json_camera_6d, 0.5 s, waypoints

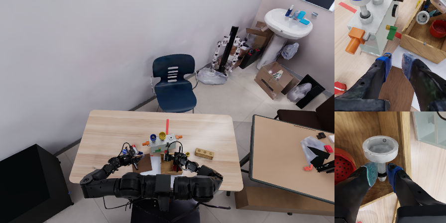R 64 327 1285, -12 20 97, 13 -97 22, 12. L -159 280 1190, 75 -12 65, 52 72 -46, 13. Camera 1321, 1 -54 -84
{"right": {"position": [0.064, 0.327, 1.285], "rotation": [-0.984, -0.153, -0.093, 0.130, -0.968, 0.215], "gripper": 0.012}, "left": {"position": [-0.159, 0.280, 1.190], "rotation": [0.413, -0.683, -0.602, 0.518, 0.720, -0.462], "gripper": 0.013}}

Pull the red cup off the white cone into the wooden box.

{"right": {"position": [0.062, 0.342, 1.303], "rotation": [-0.983, -0.153, -0.101, 0.128, -0.966, 0.224], "gripper": 0.000}, "left": {"position": [-0.159, 0.280, 1.191], "rotation": [0.415, -0.684, -0.600, 0.518, 0.720, -0.462], "gripper": 0.013}}
